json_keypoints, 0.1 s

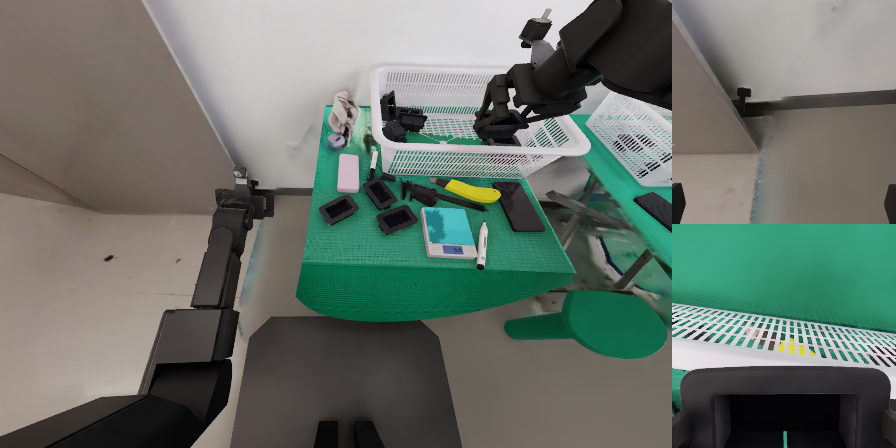R 590 -289 206, 35 3 -94, 10 -100 0, 82. L 607 276 -49, 84 10 -54, 1 -99 -17, 99. Base. Camera 218 27 460, 50 0 -87, 0 -100 0
{"right": {"points": [548.2, -293.2, 318.4, 585.0, -238.5, 206.0, 594.7, -339.7, 205.9]}, "left": {"points": [506.0, 264.0, 15.3, 607.1, 217.0, -59.1, 605.9, 334.6, -39.4]}, "base": [0.0, 0.0, 0.000]}

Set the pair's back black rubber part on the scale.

{"right": {"points": [523.8, -281.2, 320.9, 559.2, -226.3, 208.8, 572.4, -324.0, 208.5]}, "left": {"points": [506.0, 264.0, 15.3, 607.1, 217.1, -59.1, 605.9, 334.5, -39.4]}, "base": [-0.1, 0.0, 0.000]}
